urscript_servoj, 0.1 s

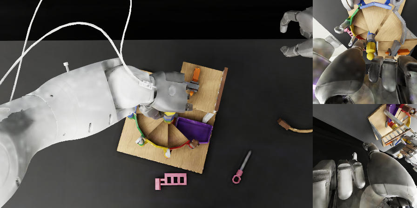R joints 101 -51 -16 70 -81 13 8, 584 -269 250, 1 26 -97, -100 6 0, 37, tips -51 -71 197, -48 -117 197, -26 -77 96, -8 -80 90, 10 -86 79. L joints 130 -11 -62 91 -85 -21 23, 417 3 204, 1 -1 -100, 38 -93 1, 32, tips -48 75 194, -46 115 195, -25 79 99, -6 81 93, 14 87 84. Camera 260 33 1030, 20 0 -98, 2 -100 0
servoj([1.7608, -0.8958, -0.2764, 1.2191, -1.4189, 0.2212, 0.1312]) # right
rq_move(158) # right
set_thumb([-0.051, -0.071, 0.197]) # right
set_index([-0.048, -0.117, 0.197]) # right
set_middle([-0.026, -0.077, 0.096]) # right
set_ring([-0.008, -0.080, 0.090]) # right
set_little([0.010, -0.086, 0.079]) # right
servoj([2.2713, -0.1951, -1.0822, 1.5857, -1.4774, -0.3611, 0.3940]) # left
rq_move(170) # left
set_thumb([-0.048, 0.075, 0.194]) # left
set_index([-0.046, 0.115, 0.195]) # left
set_middle([-0.025, 0.079, 0.099]) # left
set_ring([-0.006, 0.081, 0.093]) # left
set_little([0.014, 0.087, 0.084]) # left

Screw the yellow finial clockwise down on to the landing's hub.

rq_move(153) # right
set_thumb([-0.051, -0.072, 0.197]) # right
set_index([-0.047, -0.116, 0.197]) # right
servoj([2.3167, -0.2294, -1.0630, 1.7640, -1.2856, -0.2456, 0.0063]) # left
rq_move(164) # left
set_thumb([-0.048, 0.076, 0.194]) # left
set_index([-0.046, 0.114, 0.194]) # left
